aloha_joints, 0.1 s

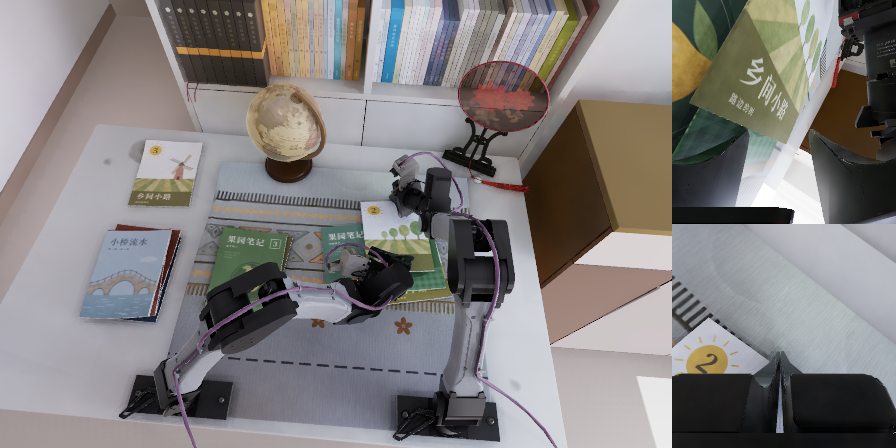R joints 4 130 75 22 -31 -21, 547 -163 20, 69 57 -45, 66 -75 5, 0. L joints -62 127 75 11 -34 -114, 324 -188 45, 79 -30 -54, 49 -22 84, 59. Camera -100 -35 966, 50 2 -87, 7 -100 2
[-1.085, 2.216, 1.313, 0.200, -0.594, -1.982, 0.68, 0.067, 2.269, 1.315, 0.392, -0.547, -0.375, 0.00]

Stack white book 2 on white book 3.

[-1.047, 2.243, 1.320, 0.310, -0.594, -1.959, 0.68, 0.070, 2.268, 1.271, 0.352, -0.554, -0.375, 0.00]
